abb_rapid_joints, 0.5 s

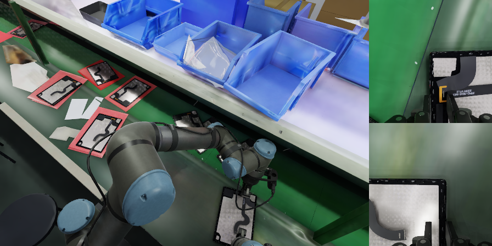R joints -36 -73 -161 -24 83 123, 288 -192 18, 22 8 -97, -92 -32 -23, 19. L joints -116 -124 -89 -64 84 44, 496 -117 23, -16 -6 -99, -93 -34 17, 23. Camera 51 -115 975, 50 37 -78, 59 -80 0
T_ROB_R: MoveAbsJ [-36.0,-72.9,-160.5,-24.2,83.2,123.3], vmax, fine, tool0;
T_ROB_R: g_MoveTo 19.4;
T_ROB_L: MoveAbsJ [-116.0,-123.8,-89.4,-64.0,84.5,44.3], vmax, fine, tool0;
T_ROB_L: g_MoveTo 22.5;

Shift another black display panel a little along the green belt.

T_ROB_R: MoveAbsJ [-36.0,-68.5,-159.2,-29.4,83.1,123.3], vmax, fine, tool0;
T_ROB_R: g_MoveTo 36.1;
T_ROB_L: MoveAbsJ [-116.2,-122.9,-88.9,-65.8,84.3,44.6], vmax, fine, tool0;
T_ROB_L: g_MoveTo 35.8;
